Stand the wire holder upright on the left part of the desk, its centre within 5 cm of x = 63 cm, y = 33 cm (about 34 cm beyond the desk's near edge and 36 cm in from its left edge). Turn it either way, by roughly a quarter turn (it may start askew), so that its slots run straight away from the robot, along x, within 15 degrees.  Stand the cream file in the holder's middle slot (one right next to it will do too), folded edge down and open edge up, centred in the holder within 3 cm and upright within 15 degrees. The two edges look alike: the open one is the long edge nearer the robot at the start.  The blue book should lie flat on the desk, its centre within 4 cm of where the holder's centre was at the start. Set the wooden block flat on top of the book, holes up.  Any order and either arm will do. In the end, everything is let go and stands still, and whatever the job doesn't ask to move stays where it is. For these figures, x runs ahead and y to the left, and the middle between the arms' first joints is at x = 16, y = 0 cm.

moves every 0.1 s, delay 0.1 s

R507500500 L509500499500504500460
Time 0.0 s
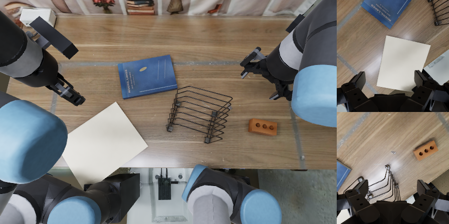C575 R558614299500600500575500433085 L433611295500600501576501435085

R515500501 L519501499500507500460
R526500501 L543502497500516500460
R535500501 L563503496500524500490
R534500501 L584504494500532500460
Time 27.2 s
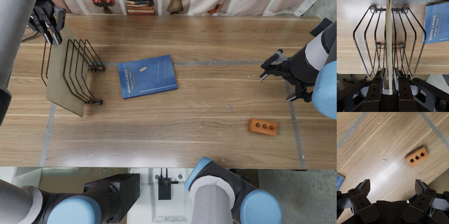C575 R573617299500600500570500429077 L409621341501586449600500503024

R539577471500543500500 L497447503501500500514
R542584468500547500500 L495440505
R544588466500549500500 L493438507
R542589467500549500500 L493449507
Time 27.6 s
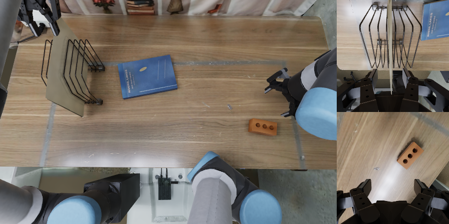C575 R581634292500600500543500410075 L409611342501586450600500503045

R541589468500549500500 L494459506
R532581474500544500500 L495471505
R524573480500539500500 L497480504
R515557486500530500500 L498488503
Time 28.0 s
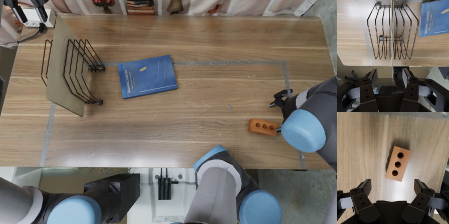C575 R591655285500600500505500400075 L407600343501587450600501503045

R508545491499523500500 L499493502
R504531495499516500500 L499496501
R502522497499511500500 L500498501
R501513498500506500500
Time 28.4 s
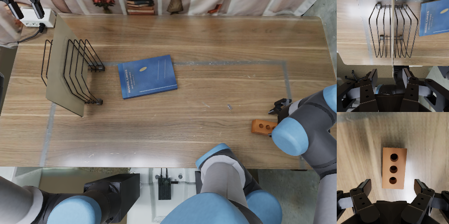C575 R594667283500600500484500401075 L407598343501587450600501503045

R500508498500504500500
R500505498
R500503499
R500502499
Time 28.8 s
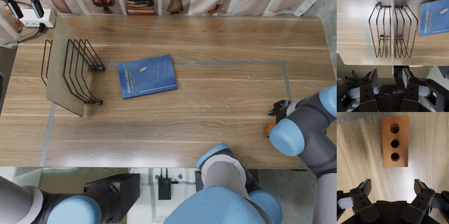C575 R594669283500600500480500402075 L407598344501587450600500503045

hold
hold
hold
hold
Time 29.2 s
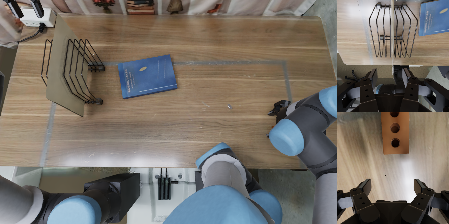C575 R594669282500600500479500402075 L407598344501587450600500503045

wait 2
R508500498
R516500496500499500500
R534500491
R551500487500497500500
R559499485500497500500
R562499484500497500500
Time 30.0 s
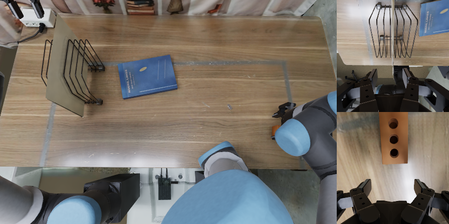C575 R602670280499600500480500402075 L407598344501587450600500503045

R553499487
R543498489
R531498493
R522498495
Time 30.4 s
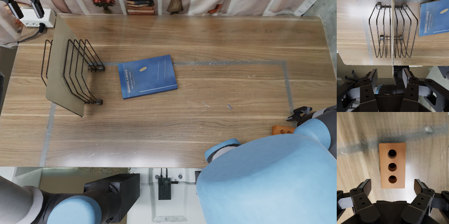C575 R614670277499600500482499402075 L407598344501587450600500503045

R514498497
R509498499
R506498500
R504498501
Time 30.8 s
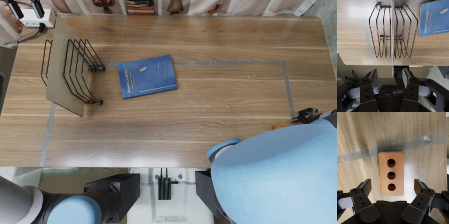C575 R617670276499600500482499402075 L407598344501587450600500503045

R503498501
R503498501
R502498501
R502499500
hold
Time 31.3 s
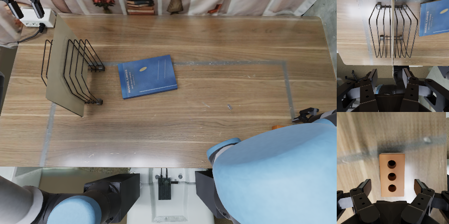C575 R618670276499600500482500402075 L407598344501587450600500503045

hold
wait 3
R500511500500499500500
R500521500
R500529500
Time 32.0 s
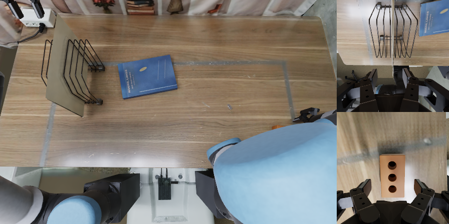C575 R618670276500600500482500402075 L407598344501587450600500503045

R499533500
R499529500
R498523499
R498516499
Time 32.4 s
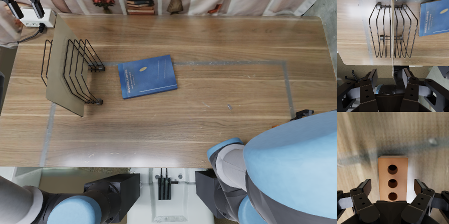C575 R619678276500600500483500401075 L407598344501587450600500503045

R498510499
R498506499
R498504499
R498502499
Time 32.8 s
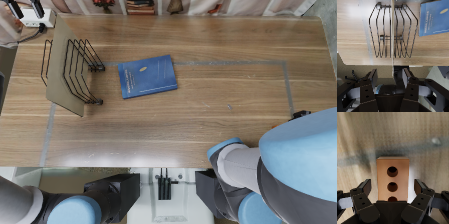C575 R619680276500600500483500401075 L407598344501587450600500503045

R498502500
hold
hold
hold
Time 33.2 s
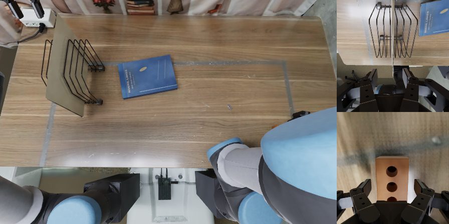C575 R618680276500600500483500401075 L407598344501587450600500503045

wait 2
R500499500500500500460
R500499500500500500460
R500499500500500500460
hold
